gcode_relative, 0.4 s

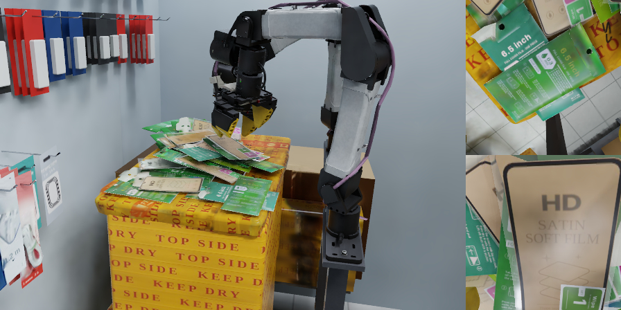R 306 -93 97, 27 5 -96, -61 -77 -21, 88. L 240 102 183, 12 -9 -99, -57 -82 0, 94. Camera 76 1036 513, 18 -90 -39, -98 -20 0

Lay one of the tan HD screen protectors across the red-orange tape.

T1 G91 G1 X0.1 Y0.1 Z0.4 A0.0 B0.0 C0.0 S87.7
